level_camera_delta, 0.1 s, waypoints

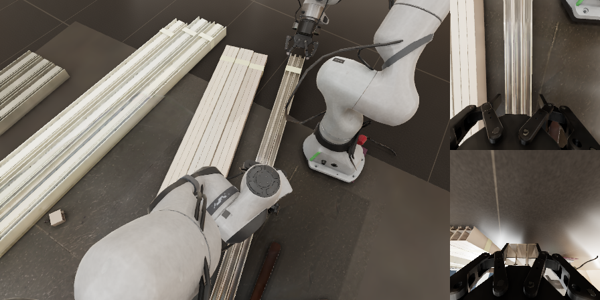R 313 833 878, -23 72 -65, 94 0 -34, 64. L 90 824 230, 5 99 13, 94 0 -34, 88. Camera 886, 0 88 47, 100 0 0

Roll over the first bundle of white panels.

R497526500497500501460 L500500500500500500499
